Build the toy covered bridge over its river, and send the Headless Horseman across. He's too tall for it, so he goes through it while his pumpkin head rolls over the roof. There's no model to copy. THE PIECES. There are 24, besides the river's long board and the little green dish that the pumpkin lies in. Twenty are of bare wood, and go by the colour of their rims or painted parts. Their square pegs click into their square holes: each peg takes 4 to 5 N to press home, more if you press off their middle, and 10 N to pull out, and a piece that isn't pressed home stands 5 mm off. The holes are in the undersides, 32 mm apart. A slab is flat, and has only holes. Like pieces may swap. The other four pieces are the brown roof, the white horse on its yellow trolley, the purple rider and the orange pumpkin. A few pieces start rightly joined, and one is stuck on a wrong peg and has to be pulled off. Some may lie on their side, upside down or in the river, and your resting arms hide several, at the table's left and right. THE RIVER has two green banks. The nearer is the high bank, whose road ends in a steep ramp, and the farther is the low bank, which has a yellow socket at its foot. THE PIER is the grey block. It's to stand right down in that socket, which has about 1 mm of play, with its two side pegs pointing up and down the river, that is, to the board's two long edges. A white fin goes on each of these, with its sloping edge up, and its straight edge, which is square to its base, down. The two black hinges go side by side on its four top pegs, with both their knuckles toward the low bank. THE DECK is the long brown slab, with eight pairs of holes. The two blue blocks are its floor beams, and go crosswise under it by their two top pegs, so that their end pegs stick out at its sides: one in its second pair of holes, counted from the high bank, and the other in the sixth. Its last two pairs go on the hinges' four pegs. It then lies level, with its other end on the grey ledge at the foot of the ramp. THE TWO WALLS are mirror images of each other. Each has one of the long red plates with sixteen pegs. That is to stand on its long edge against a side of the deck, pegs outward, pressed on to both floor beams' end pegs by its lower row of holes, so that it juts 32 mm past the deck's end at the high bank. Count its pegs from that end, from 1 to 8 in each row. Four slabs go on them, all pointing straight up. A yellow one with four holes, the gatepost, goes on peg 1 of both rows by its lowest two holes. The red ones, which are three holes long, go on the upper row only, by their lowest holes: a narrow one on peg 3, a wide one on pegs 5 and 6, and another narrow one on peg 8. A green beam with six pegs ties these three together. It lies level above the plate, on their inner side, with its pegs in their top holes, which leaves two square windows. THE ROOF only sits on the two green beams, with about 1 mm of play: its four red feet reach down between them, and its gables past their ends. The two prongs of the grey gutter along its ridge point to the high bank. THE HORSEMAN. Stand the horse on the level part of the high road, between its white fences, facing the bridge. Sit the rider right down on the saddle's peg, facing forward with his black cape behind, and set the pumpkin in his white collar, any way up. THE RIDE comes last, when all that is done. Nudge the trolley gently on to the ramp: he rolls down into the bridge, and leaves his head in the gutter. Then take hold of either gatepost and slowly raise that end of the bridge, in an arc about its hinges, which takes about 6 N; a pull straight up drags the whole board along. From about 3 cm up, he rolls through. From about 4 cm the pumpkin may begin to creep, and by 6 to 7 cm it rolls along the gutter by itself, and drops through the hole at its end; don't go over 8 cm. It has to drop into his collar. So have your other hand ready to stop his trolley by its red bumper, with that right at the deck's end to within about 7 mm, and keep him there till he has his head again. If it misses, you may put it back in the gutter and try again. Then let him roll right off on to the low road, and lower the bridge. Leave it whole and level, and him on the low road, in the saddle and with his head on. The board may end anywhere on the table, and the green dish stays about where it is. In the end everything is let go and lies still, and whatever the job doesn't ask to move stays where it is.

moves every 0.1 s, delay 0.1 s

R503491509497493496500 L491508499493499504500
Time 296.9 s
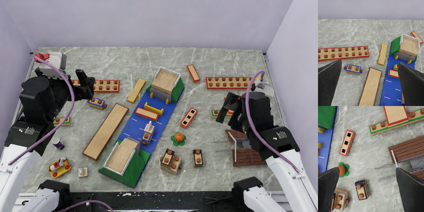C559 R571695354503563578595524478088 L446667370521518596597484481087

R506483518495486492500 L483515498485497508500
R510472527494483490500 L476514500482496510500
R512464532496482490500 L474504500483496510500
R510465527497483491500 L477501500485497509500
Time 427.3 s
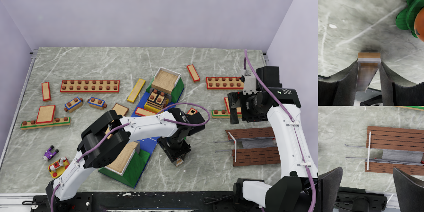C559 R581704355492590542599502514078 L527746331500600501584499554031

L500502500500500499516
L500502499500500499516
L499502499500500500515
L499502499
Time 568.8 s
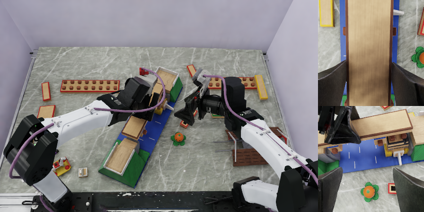C559 R526701366415532543549516586078 L495718373532572562591495459064

R494520513514497508500
R493517512514497508500
R494516511515497508500
R494515510514497508500
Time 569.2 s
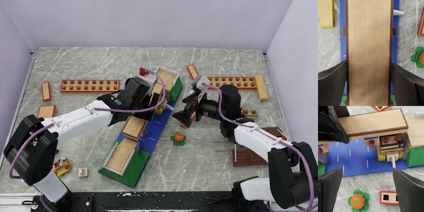C559 R525710370414524545548510587078 L495718373532572562591495459064

R495515509514497508500
R496514507513497507500
R496513505512497506500
R496511504511497505500
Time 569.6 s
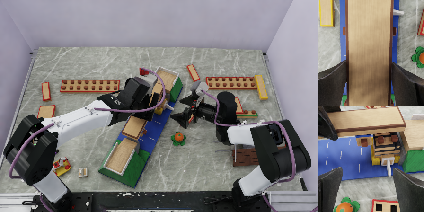C559 R524717374412515546547505588078 L495718373532572562591495459064

R497509502510497505500
R498506499508497504500
R499506496505498503500
R499506495502498502500
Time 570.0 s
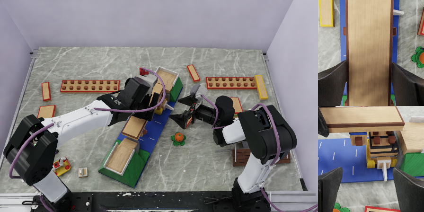C559 R523720376411509545545499589078 L495718373532572562591495459064

R500509494
R500514493
R500515493497499500500
R501515493497499500500
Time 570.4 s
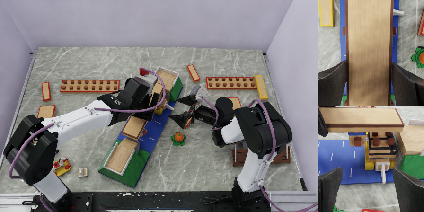C559 R523721377411507545545498589078 L495718373532572562591495459064

R501513493497499500500
R501510493497499500500
R501508493497499500500
R501507493497499500500
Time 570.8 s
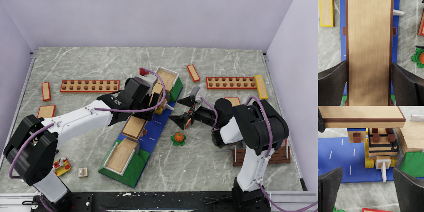C559 R523723377411508545545498589078 L495718373532572562591495459064

R501507492497499500500
R501507492497499500500
R501507493497499500500
R500506495
R500503498
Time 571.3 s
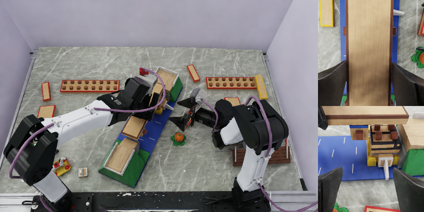C559 R523725376411508544544501590078 L495718373532572562591495459064

hold
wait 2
L500503500
L500506500
L500509499
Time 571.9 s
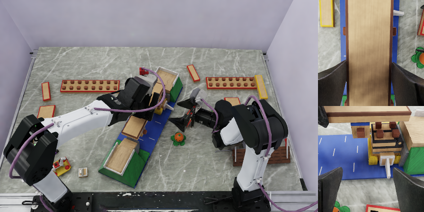C559 R523725375411509544544501590078 L495717373532572562591495459064

L499512499
L498516498
L497521497
L496525495498500502490
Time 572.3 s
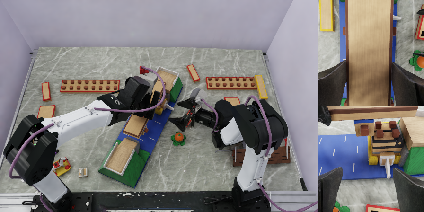C559 R523725375411509544544501590078 L497716374534569564591494459064

L495527494497500502490
L495526496497499502490
L495523499497499502490
L496521500497499502490
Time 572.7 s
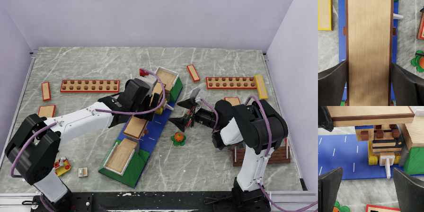C559 R523725375411509544544501590078 L497720375533569564591494459064

L497520499497500502490
L497518497497500502490
L496518495497500502490
L495518494497500503490
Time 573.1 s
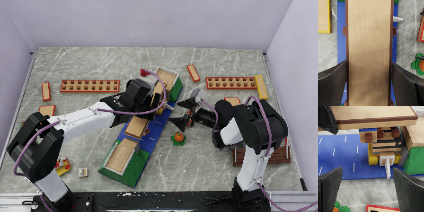C559 R523725375411509544544501590078 L497720376534569564591494459064

L494518494496500503490
L494518494496500503490
L494518494496500503490
L494518494496500503490
L495517494496500503490
L495517494496500503490
L495517494496500503490
L496512495497500502490
L497506497498500501490
L500500498499500501490
L502495499500500500490
L499495497499500501490
L497494495498500502490
L494493493497500503490
L492492490496500504490
L492496490496500504490
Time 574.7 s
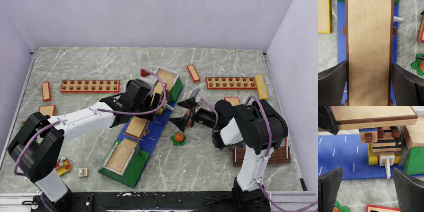C559 R523725375411509544544501590078 L497721375533569564591494459064

L493499491496500503490
L493502492497500502490
L493505492497500502490
L494505491497500503490
L495508491497500503490
L494511491497500503490
L493511492497500503490
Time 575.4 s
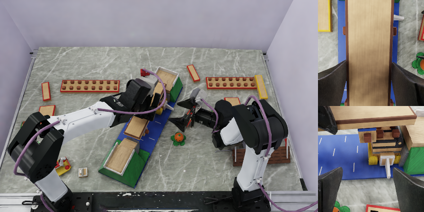C559 R523725375411509544544501590078 L497721375533569564591494459064

L493511492497500503490
L493510491496500503490
L493510491496500503490
L493510491496500503490
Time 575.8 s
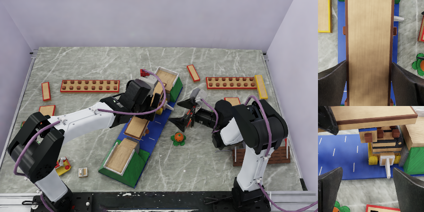C559 R523725375411509544544501590078 L497721375533569564591494460064

L493510491496500503490
L493510491496500503490
L493509491496500503490
L493509492496500503490
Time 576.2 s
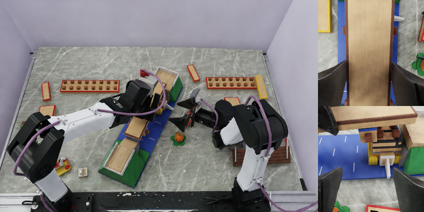C559 R523725375411509544544501590078 L497721375533569565591494460064

L493508492496500503490
L494507492496500503490
L496503495497500502490
L499499498
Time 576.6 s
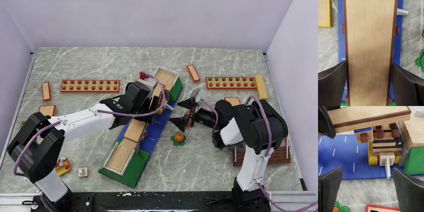C559 R523725375411509544544501590078 L495723374532571563591495460064

L499499498
L500499498
L500498499
hold
L499499499497500501490
L499500499495500502490
L499501499493500504490
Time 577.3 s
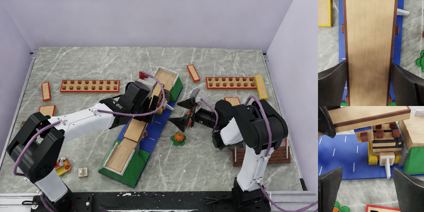C559 R523725375411509544544501590078 L495723374531572563592494461064

L500503498492501505490
L501505497491501505490
L501505497491502504490
L501505496491502504490
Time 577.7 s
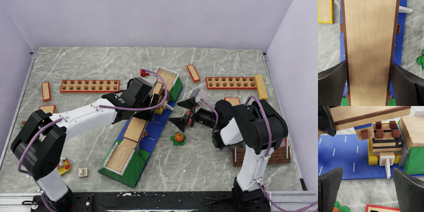C559 R523725375411509544544501590078 L495723374527577558593496462064

L501504496490502504490
L501504496492502503490
L501504496494502502490
L501503496497502501490
